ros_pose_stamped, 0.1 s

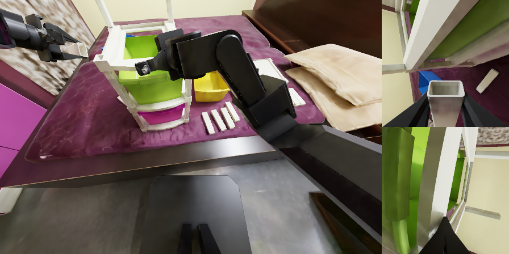R 581 108 408, 76 52 -38, 32 21 92, 0. L 634 408 403, 69 -40 -60, -63 8 -77, 38. Base. Camera 220 26 590, 50 0 -87, 0 -100 0
right_pose: {position: {x: 0.5811, y: 0.1083, z: 0.4084}, orientation: {x: 0.391, y: 0.733, z: 0.493, w: 0.257}}
right_gripper: {position: 0.0000}
left_pose: {position: {x: 0.6342, y: 0.4077, z: 0.4033}, orientation: {x: -0.539, y: 0.715, z: -0.409, w: 0.175}}
left_gripper: {position: 0.0379}
base: {forward: 0.0000, left: 0.0000, turn_left: 0.000}

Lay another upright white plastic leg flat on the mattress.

right_pose: {position: {x: 0.5822, y: 0.1063, z: 0.3860}, orientation: {x: 0.397, y: 0.747, z: 0.472, w: 0.248}}
left_pose: {position: {x: 0.6359, y: 0.4203, z: 0.3741}, orientation: {x: -0.529, y: 0.730, z: -0.393, w: 0.182}}
left_gripper: {position: 0.0000}
